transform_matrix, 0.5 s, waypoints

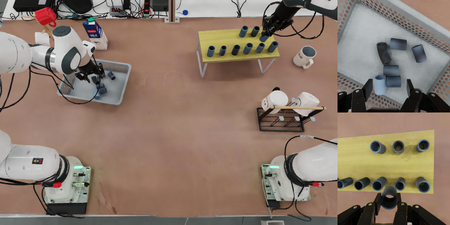R 592 -429 299, 1 14 -99, 6 -99 -14, 33. L 472 428 101, 0 -1 -100, 33 -94 1, 66. Camera -91 18 1046, 36 1 -93, 0 -100 -1
right matrix: 0.998 0.063 0.015 0.592 0.061 -0.988 0.143 -0.429 0.024 -0.142 -0.990 0.299; gripper: 0.033
left matrix: 0.944 0.329 0.001 0.472 0.329 -0.944 -0.015 0.428 -0.004 0.014 -1.000 0.101; gripper: 0.066

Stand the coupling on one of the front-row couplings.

right matrix: 0.997 0.075 0.006 0.599 0.075 -0.997 0.003 -0.505 0.006 -0.002 -1.000 0.286; gripper: 0.000
left matrix: 0.945 0.328 0.005 0.473 0.328 -0.945 0.003 0.429 0.006 -0.001 -1.000 0.071
